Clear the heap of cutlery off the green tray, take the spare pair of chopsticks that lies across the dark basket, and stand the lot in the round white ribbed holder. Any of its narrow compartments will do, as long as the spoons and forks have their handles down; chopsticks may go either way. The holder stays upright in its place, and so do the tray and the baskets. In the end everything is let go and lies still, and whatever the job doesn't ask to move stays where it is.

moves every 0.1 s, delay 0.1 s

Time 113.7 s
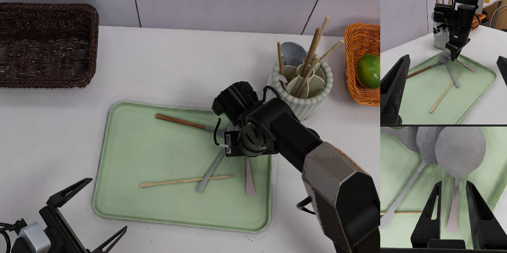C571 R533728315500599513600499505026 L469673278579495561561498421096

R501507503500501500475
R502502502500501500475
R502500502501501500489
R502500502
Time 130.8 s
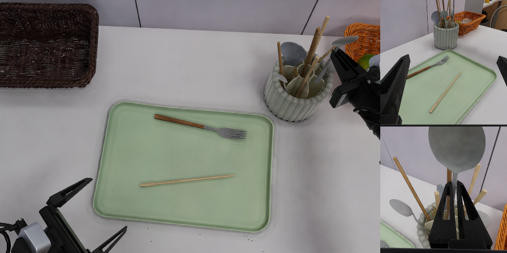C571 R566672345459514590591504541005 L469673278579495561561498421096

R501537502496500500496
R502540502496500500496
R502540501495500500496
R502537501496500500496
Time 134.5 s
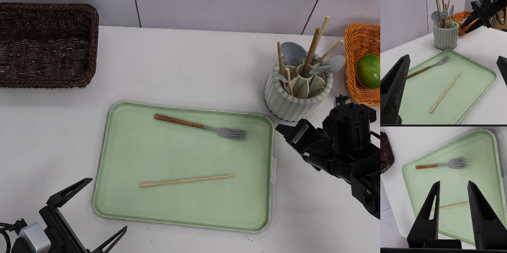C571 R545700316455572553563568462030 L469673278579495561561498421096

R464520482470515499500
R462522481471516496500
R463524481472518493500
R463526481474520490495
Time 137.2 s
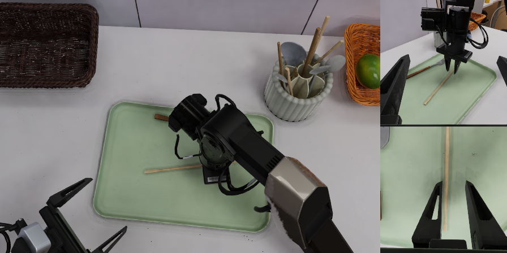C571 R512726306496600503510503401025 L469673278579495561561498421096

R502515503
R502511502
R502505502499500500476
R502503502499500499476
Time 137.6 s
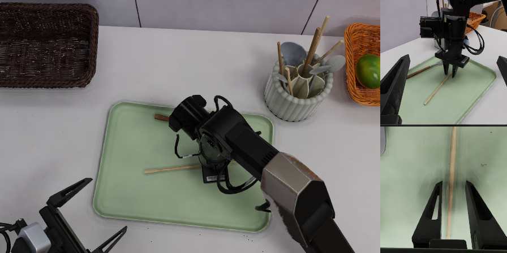C571 R512731307496600502510502401018 L469673278579495561561498421096

R503504503500500499490
R503504502
R503503502
R503503502
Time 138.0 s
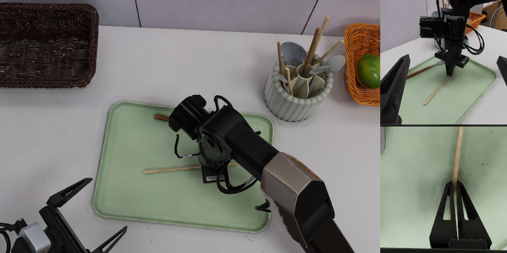C571 R512731307496600502510502401004 L469673278579495561561498421096

R503503502
R502503502
R502502502
R502502502
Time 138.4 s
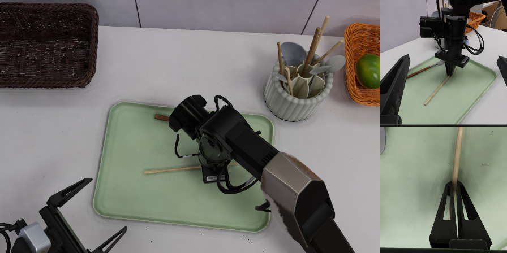C571 R512731307496600502510503401004 L469673278579495561561498421096

R501502501
R500502500
R500502499
R500502499
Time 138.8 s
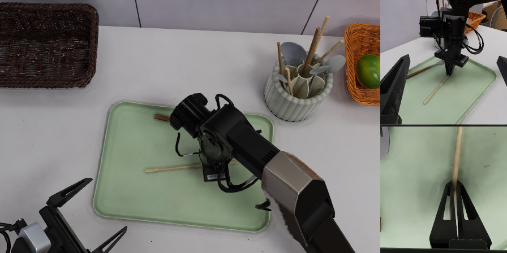C571 R513731308496600502510503401004 L469673278579495561561498421096

R501502499
R501502499
R501502499
R501502499
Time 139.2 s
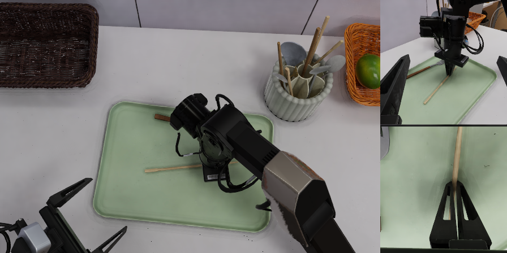C571 R513731308495600502510503401004 L469673278579495561561498421096

R501502499
R501502499
R501492499
R501483499500500501497
R502458501506497506497
R503433503512494511497
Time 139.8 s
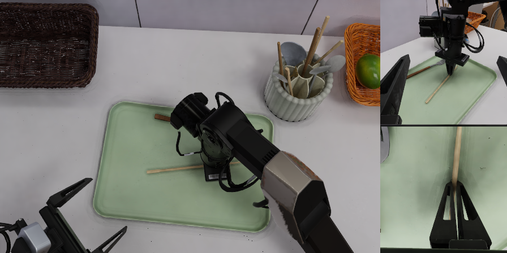C571 R514730308497600501511501401004 L469673278579495561561498421096

R513420508516484512497
R523420513519475509497
R525438513518478507497
R520454509517483506497
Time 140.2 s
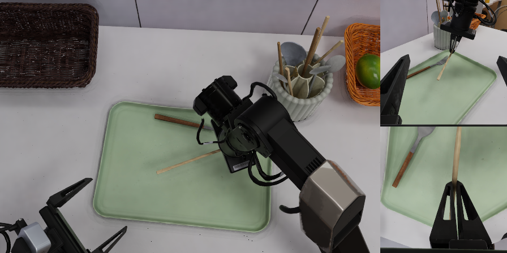C571 R520708312486598517536521409004 L469673278579495561561498421096

R520458507520481505497
R523454508525479505497
R527449509529479504497
R528446509531479503497
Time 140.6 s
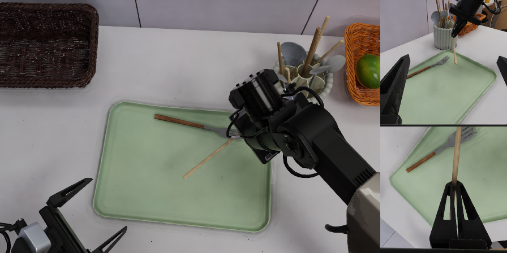C571 R528698317477591535562542433004 L469673278579495561561498421096

R528447508532481499497
R528448508532483497497
R527450507532484494497
R527451508533486492497
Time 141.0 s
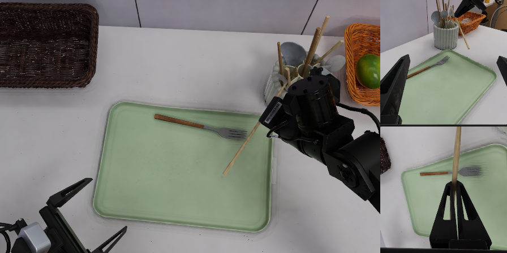C571 R539684323470573561580554475004 L469673278579495561561498421096

R526452507533488490497
R527453507533490488497
R525456508533493486497
R522458509532494485497
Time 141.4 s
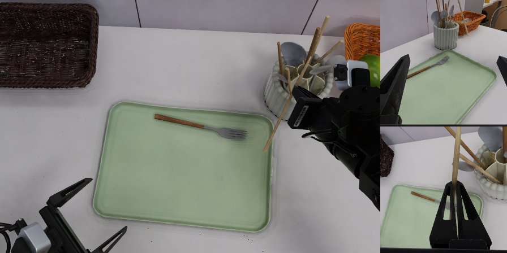C571 R549671328470549582592537511004 L469673278579495561561498421096

R516464512531495485497
R513468515531497486497
R505478515526499490497
R500485516521499493497
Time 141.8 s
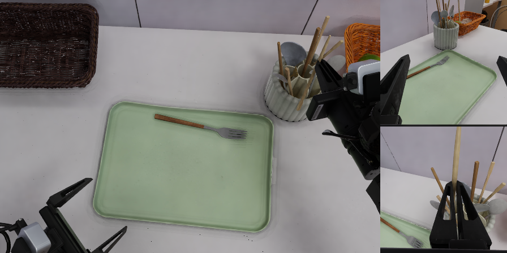C571 R556659335474519595597505526004 L469673278579495561561498421096

R496492513514499495497
R496496509509499498497
R496495503505499500497
R498494499503499501497
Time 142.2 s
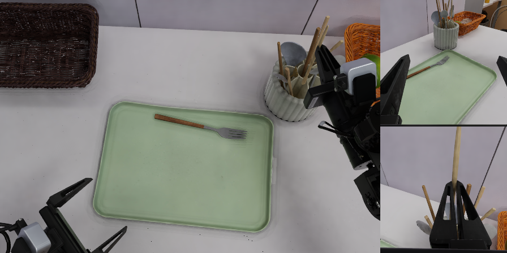C571 R556658340475506597596493526004 L469673278579495561561498421096

R498492497
R499490496
R499490496
R499490496
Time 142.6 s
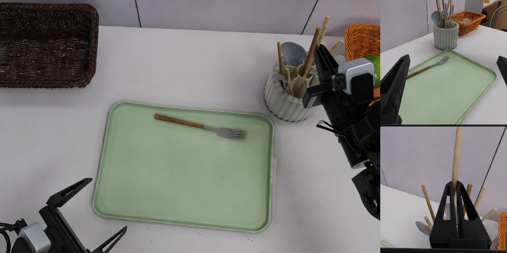C571 R555659341475505597596493526004 L469673278579495561561498421096

R499492497
R499494497
R499496498
R499498499
hold
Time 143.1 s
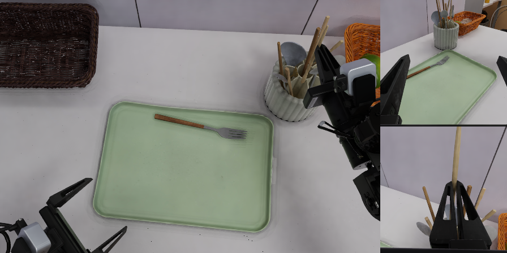C571 R555658340474504597596493526004 L469673278579495561561498421096

hold
R503508504498500503497
R506516509496500506497
R506523509496501503497
R503529507496501500497
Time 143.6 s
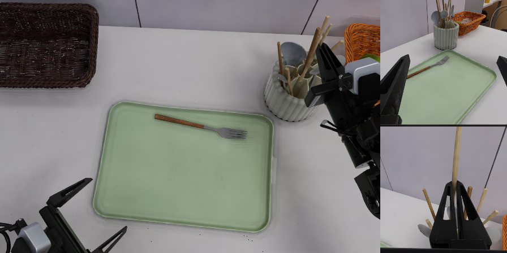C571 R556658341473503596596498527004 L469673278579495561561498421096

R501529504497501499497
R501528503497501499497
R501531502497500498497
R500534502498500498497
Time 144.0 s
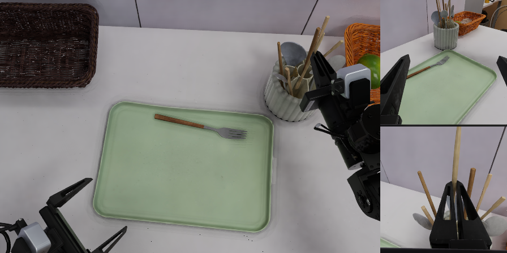C571 R556668342474506596596499527004 L469673278579495561561498421096

R501536503497501498497
R501537503497501498497
R500534502497501498497
R501532502497501497497
